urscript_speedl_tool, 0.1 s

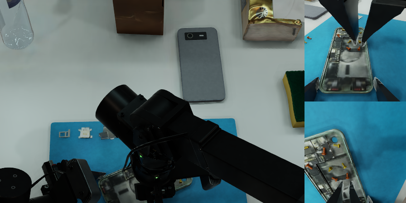R 15 825 283, -1 100 0, 15 1 -99, 9. L -55 848 271, 83 41 38, 42 0 -91, 73. Camera 860, 2 88 47, 100 -2 0

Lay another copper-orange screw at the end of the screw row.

speedl(in_tool([0.001, -0.006, 0.025, 0.02, -0.03, -0.01]), a=5) # right
rq_move(229) # right
speedl(in_tool([0.000, 0.000, 0.000, 0.00, 0.00, 0.00]), a=5) # left
rq_move(73) # left
